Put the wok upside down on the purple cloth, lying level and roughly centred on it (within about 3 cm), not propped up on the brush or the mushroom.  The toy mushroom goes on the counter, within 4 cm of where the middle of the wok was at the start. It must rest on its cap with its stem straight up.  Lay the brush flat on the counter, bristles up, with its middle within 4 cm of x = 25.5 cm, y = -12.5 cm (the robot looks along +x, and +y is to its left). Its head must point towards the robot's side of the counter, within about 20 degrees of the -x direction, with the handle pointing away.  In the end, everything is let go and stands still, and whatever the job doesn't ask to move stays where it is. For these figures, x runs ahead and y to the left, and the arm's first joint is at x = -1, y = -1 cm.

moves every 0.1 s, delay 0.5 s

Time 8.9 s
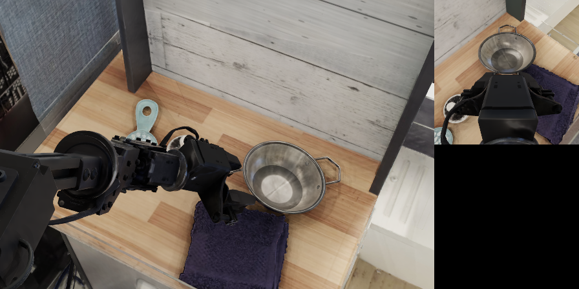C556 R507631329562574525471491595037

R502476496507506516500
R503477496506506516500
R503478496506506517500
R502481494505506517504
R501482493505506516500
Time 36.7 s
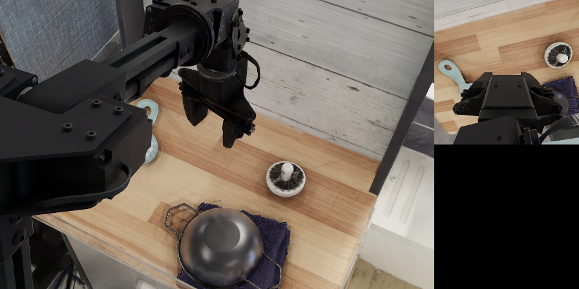C556 R497630348501600499419501559041

R483502507499489500500
R486505505499491500500
R487506505499490500500
R487506505499491500500
R488506505499492500500
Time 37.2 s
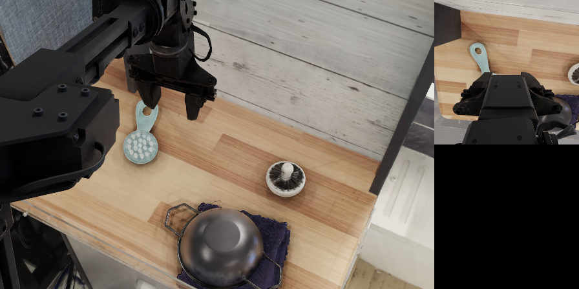C556 R486628354502600503404501529041

R491505503499494501500
R494506502499495501500
R496508501499494500500
R496509501499494500500
R495509501499494500500
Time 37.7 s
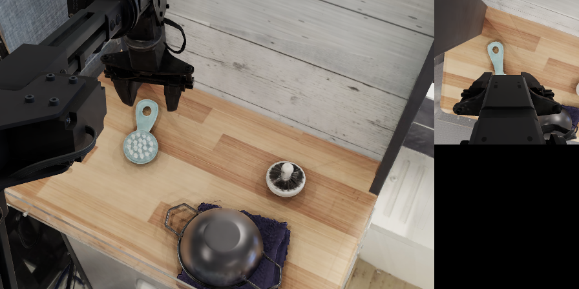C556 R480629356501600502401501515041

R495507501499496500500
R497505500
R498503500
R498502500
R498502500
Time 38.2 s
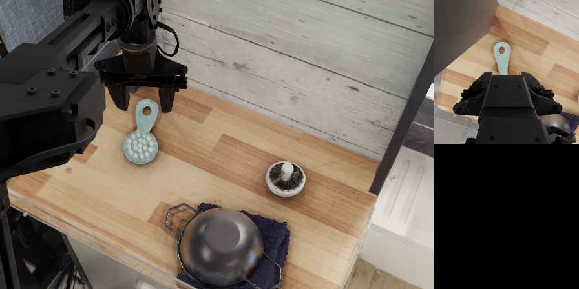C556 R479632357501600501400500506041

R498502500
R499502500
R498501500
hold
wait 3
R500505500
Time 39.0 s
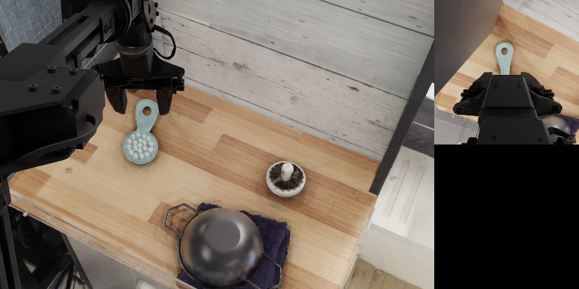C556 R478633357500600500400500504041

R499510500
R499514499
R499514499
R500512498
R500511497
R500510498
R500509498
R499509497
R499507498
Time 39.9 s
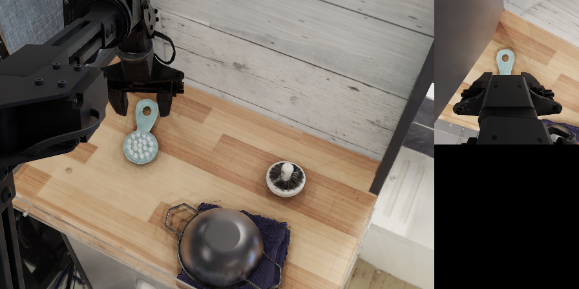C556 R478637358501600502400501504041

R499507497
R500505498499500500494
R500503497499500500494
R500501498499500500488
R500501498499500500488
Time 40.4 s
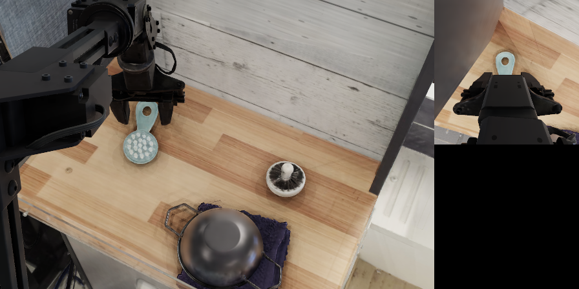C556 R478641358501600502400501504041

R500501498499500500488
R500500498500500500488
R500501498500500500488
R500501499499500500490
R500500499500500500490
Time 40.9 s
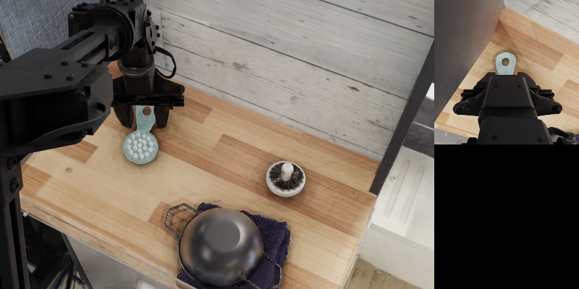C556 R478642358501600502400501504026

R500500499500500500494
R500500499500500500494
R500500499500500500494
R500500500500500500504
hold
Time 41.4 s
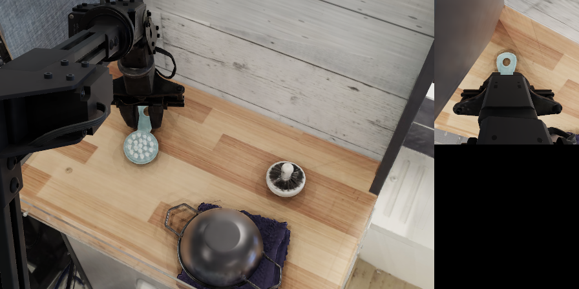C556 R478642358501600502400501504018

hold
R502490499500501500500
R505479498500503500500
R517469489501506500500
R527462480501508500500
R533469478503509499500
R535482478503508499500
R531492477501507500500
R520493487502505500500
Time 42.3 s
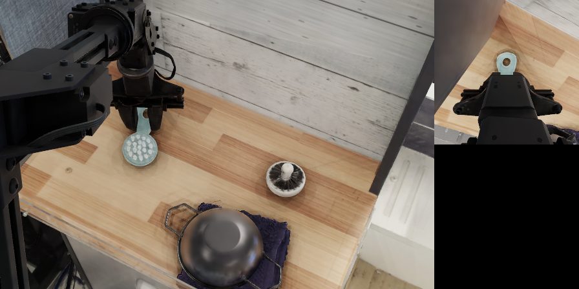C556 R478639355500600498400500504018

R521493486502505499500
R526494482502505499500
R530494478502506499500
R523494486502506499500
R522494486502505499500
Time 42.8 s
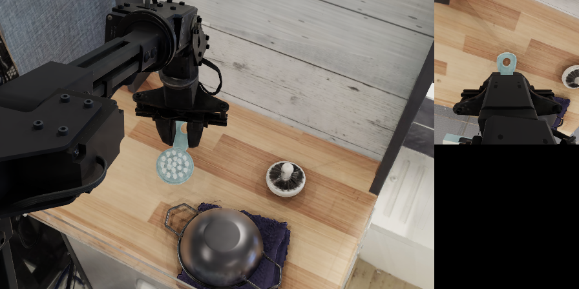C556 R492632343499600497401500517018

R527495481502505499500
R529495478502507499500
R524495485502506499500
R522495485502505499500
R526495481502506499500
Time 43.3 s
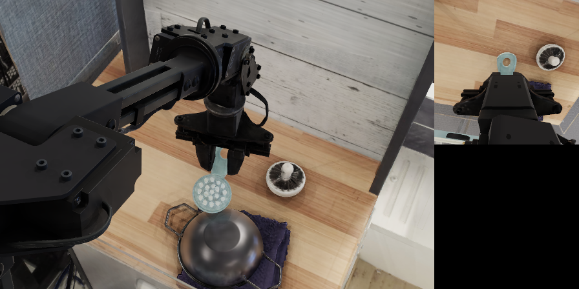C556 R502632335499600497402500522018

R530495478502507498500
R524495484502506498500
R521501485502505499500
R523506483502505499500
R523508483501506499500
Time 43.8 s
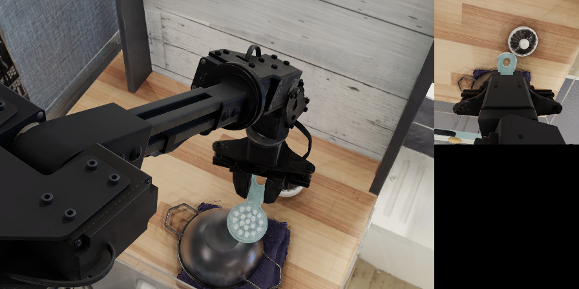C556 R513632325498600497404499529018

R521507484500506499500
R513510491500504499500
R507513496
R505513497500502500500
R505510497
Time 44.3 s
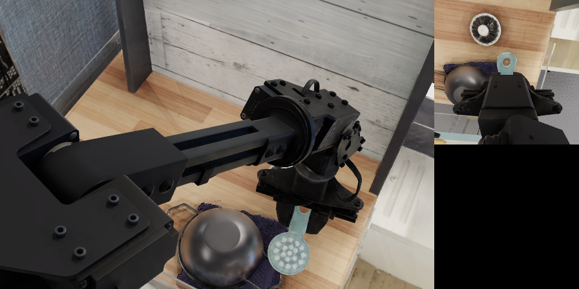C556 R524632317501600500407500537018

R505508497
R504506498
R503506499
R503507500
R503508500
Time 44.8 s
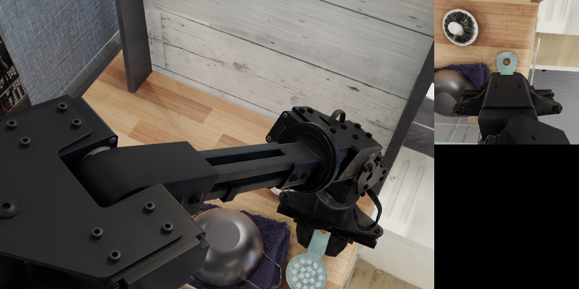C556 R528638314501600501409501541018

R503504500
R503502500
R503501500
R503501499
R503501499
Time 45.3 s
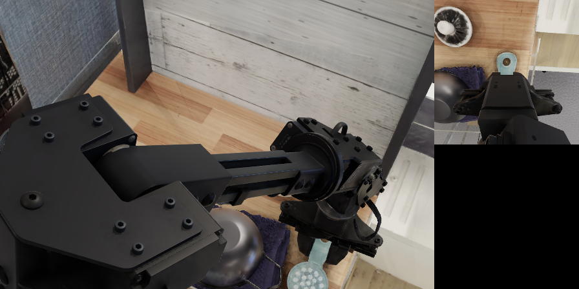C556 R528641314501600501409501541018

R503501500
R503501500
R502501500
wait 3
R500501499500501500514
R500501499500501500514
R500500500500501500508
R500496502
R499497502
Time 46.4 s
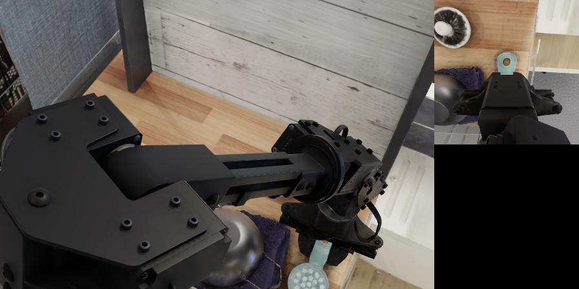C556 R528641314501600501409501541018

R500497502
R500488501
R500479500
R500468501
R501456501
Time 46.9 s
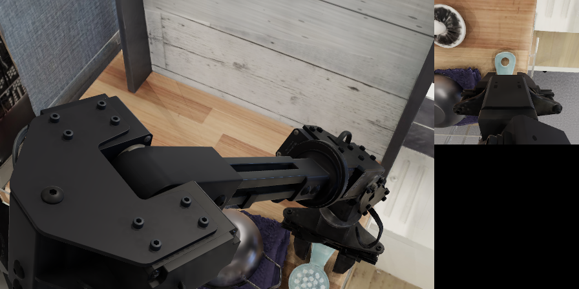C556 R529643313500600500409500542030

R504454502501499497500
R505457502
R504468501
R505477500
R503487499
